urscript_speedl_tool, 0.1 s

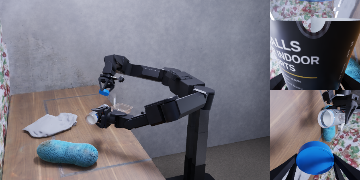R -185 629 1693, -20 71 -68, -27 -71 -65, 65. L -224 683 1475, -94 -2 33, -4 100 -6, 60. Base. Camera 888, 0 34 94, 100 0 0

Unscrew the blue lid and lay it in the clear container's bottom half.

speedl(in_tool([-0.030, -0.053, 0.000, 0.22, -0.06, 0.75]), a=5) # right
rq_move(195) # right
speedl(in_tool([-0.004, 0.009, -0.048, -0.09, 0.10, 0.64]), a=5) # left
rq_move(207) # left
set_base([0.000, 0.000, 0.00])
